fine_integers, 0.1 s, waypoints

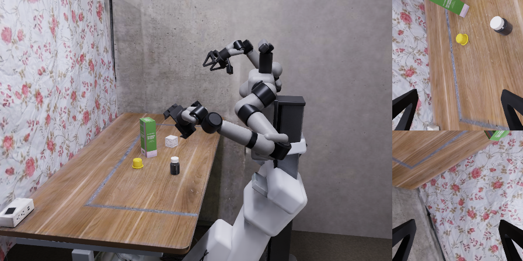R 277 -256 448, 78 -1 -62, 32 86 40, 89. L 349 328 310, 52 -61 -60, -67 14 -73, 89. Camera 48 1789 836, 13 -93 -34, -99 -14 0
27738,-25608,44833,5990,21738,2795,8910,34909,32756,30990,-14679,22730,-13445,8912

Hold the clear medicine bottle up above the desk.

27738,-25608,44833,5990,21738,2795,8910,36514,33224,26164,-17146,22007,-16064,8889
